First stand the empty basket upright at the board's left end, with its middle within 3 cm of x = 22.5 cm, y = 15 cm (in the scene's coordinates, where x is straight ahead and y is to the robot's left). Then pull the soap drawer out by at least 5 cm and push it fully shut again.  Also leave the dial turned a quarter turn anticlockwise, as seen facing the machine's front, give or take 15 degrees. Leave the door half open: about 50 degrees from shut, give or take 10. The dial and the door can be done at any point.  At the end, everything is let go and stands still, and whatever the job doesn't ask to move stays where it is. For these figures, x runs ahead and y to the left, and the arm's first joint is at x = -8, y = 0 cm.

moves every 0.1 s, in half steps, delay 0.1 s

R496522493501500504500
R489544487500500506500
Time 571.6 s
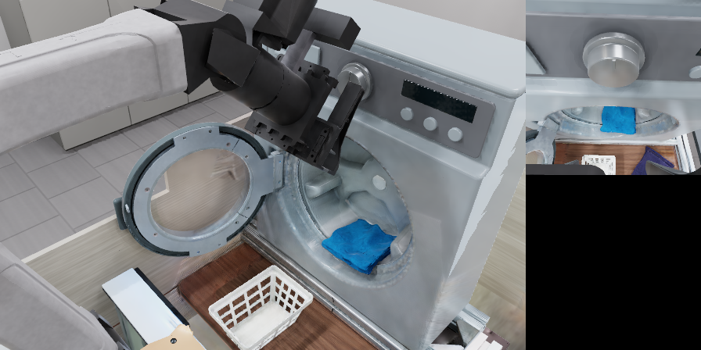C536 R514581376556565551568498427073

R484574478501500510494
R476600472499500517494
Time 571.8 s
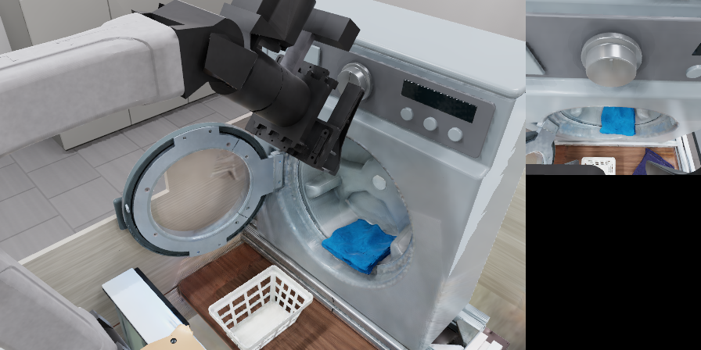C536 R514584374557564551568499426070

R476608472500500519500
R476604478502498518500
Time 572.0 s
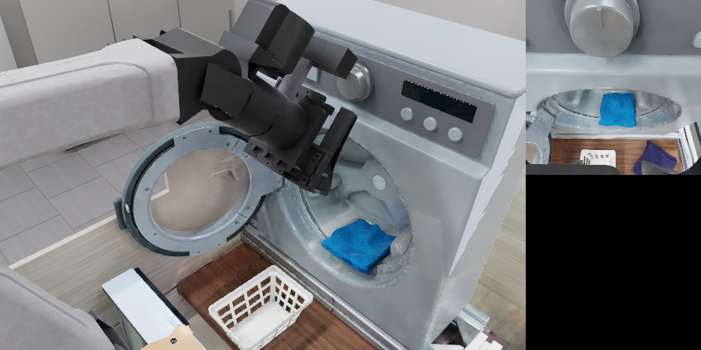C536 R512592371554568550567501426067

R477598480504498518500
R475596481506498517500
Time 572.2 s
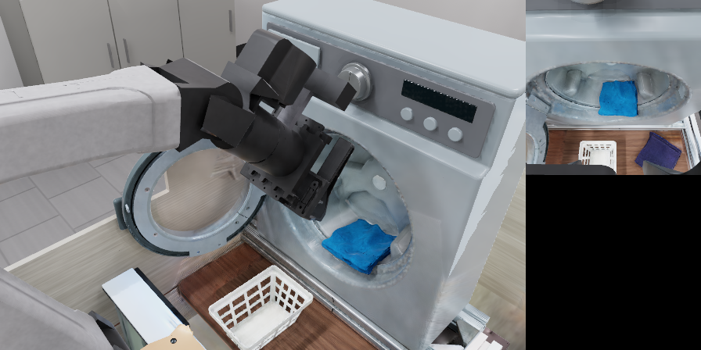C536 R510599369551570550567503426067

R481570487504498513500
R479570488504498513492
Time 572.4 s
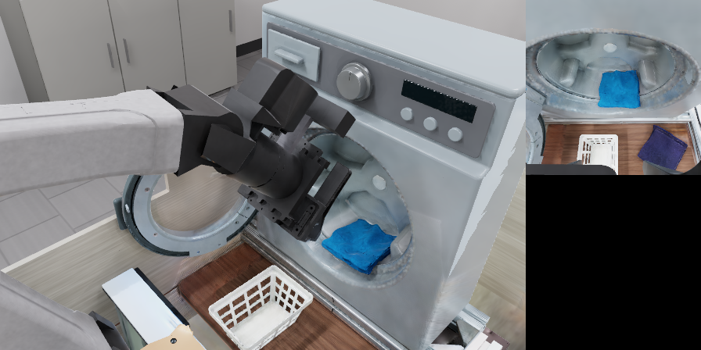C536 R509604368550571550567506426067

R481574487506498513492
R474596479505500515500
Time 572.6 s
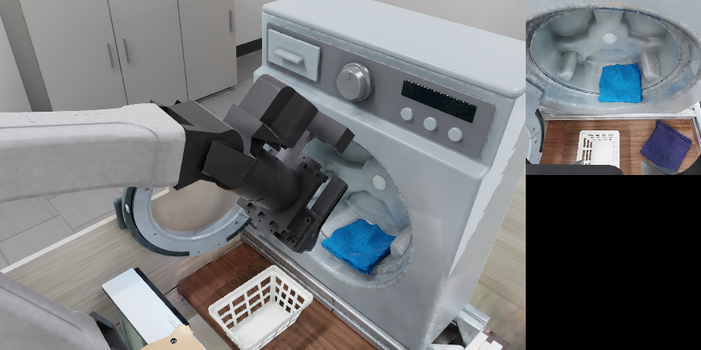C536 R509609367548571551567508426055

R475580481502498514500
R475576483502498514495
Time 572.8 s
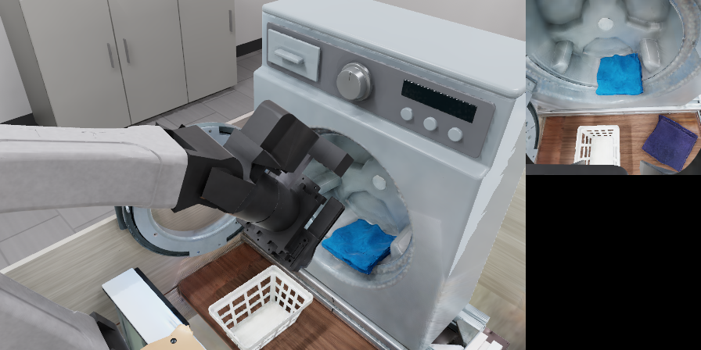C536 R507615365546573550566510425060

R481574485504498511495
R476590478504498513500
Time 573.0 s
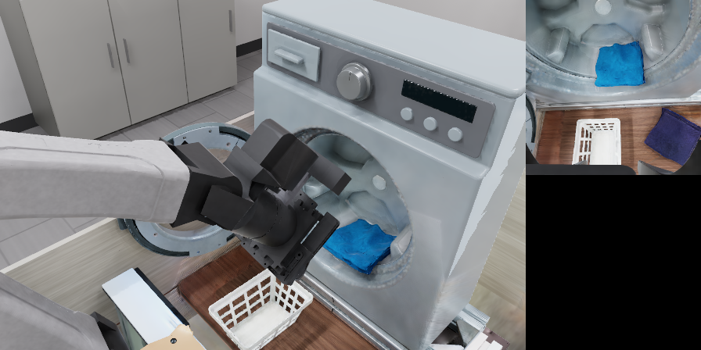C536 R506619364545573551565513425054

R475580481501498515500
R476574485501496515500
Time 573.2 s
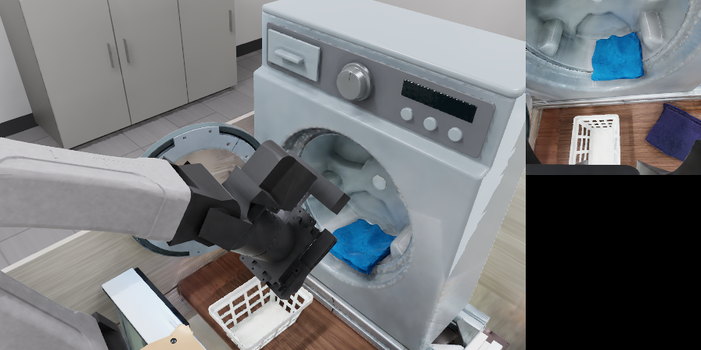C536 R505624362543574551564515425053

R479568488502494512500
R478572484500496513500
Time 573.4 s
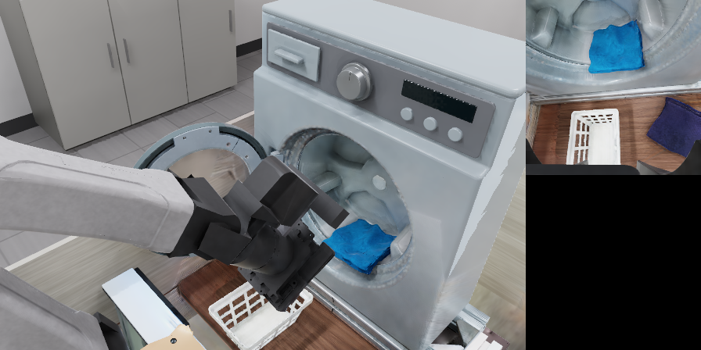C536 R504628361542574552564517425053

R473572481499496515500
R474560485498496513500
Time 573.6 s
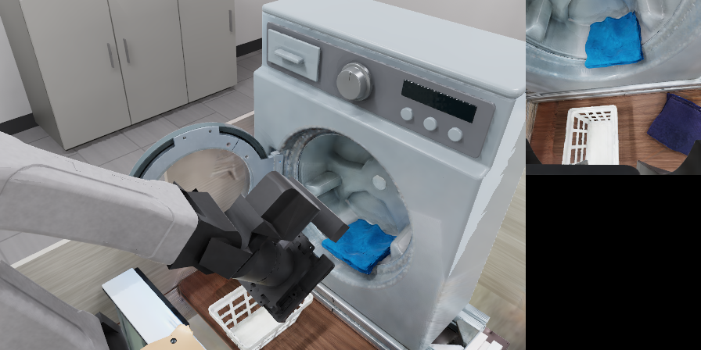C536 R503633360540575552563519425053

R477548488499496511500
R478544490499496509496
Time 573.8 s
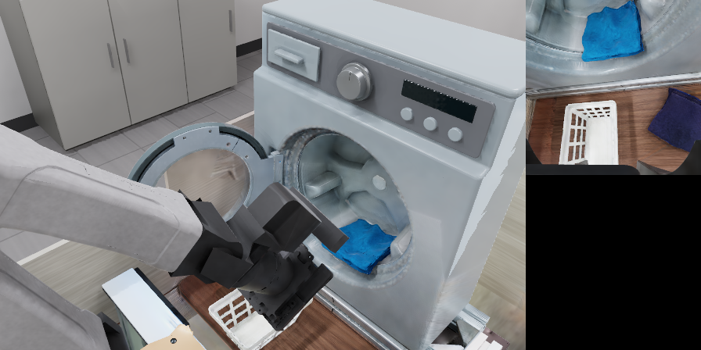C536 R503634360540575553563519425053

R477546488499496511500
R474548485497496511500
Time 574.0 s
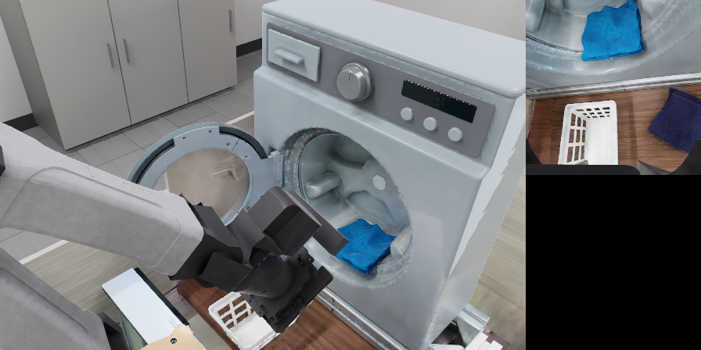C536 R503635360540575553563520425046

R474548483497496511500
R472548484497496511500
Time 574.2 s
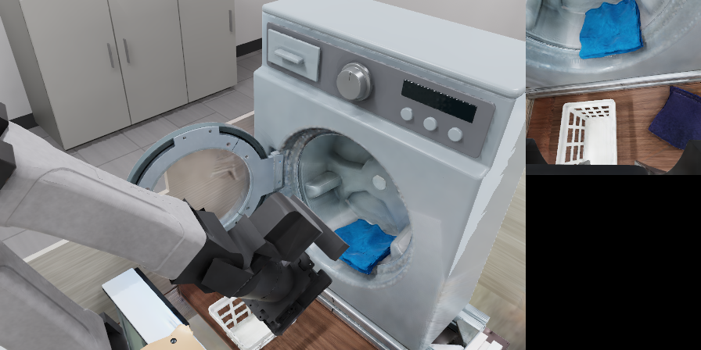C536 R503637359539575554563521425048

R472542486497496511500
R473536488497496511500
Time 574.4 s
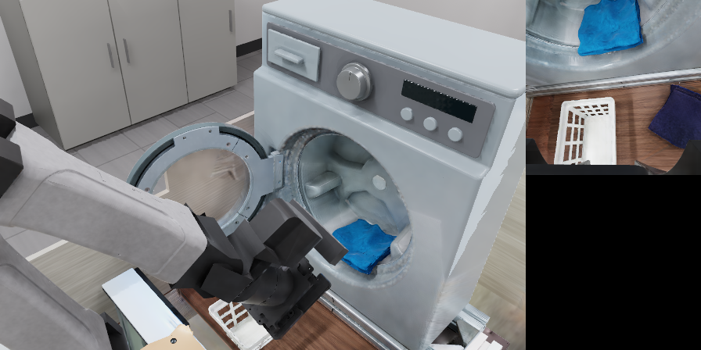C536 R503638359539575554563521425048

R475532489497496509500
R475530489497496509500
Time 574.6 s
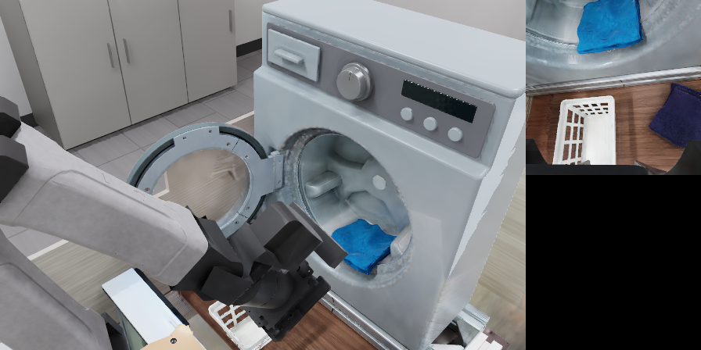C536 R503639359538575554563521425048

R475532489495498510500
R473532488495498512500
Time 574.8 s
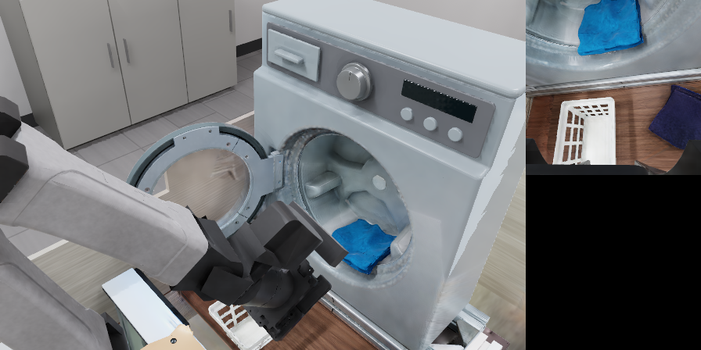C536 R503639359539575554564521426048

R475528489495498510500
R485516492498498507500
